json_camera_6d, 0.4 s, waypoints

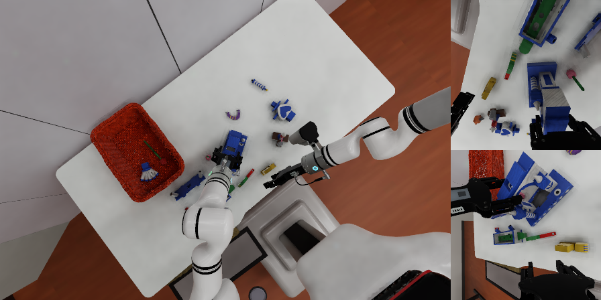R 152 101 727, -58 41 70, 60 -37 71, 47. L 12 9 708, 15 -39 91, -95 -32 2, 52. Camera 825, 0 -9 -100
{"right": {"position": [0.152, 0.101, 0.727], "rotation": [-0.553, -0.833, 0.026, 0.597, -0.374, 0.710], "gripper": 0.047}, "left": {"position": [0.012, 0.009, 0.708], "rotation": [-0.283, 0.864, 0.417, -0.947, -0.321, 0.024], "gripper": 0.052}}

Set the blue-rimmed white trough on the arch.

{"right": {"position": [0.152, 0.101, 0.727], "rotation": [-0.553, -0.833, 0.026, 0.597, -0.374, 0.710], "gripper": 0.047}, "left": {"position": [0.006, 0.025, 0.668], "rotation": [-0.284, 0.861, 0.421, -0.946, -0.324, 0.024], "gripper": 0.054}}
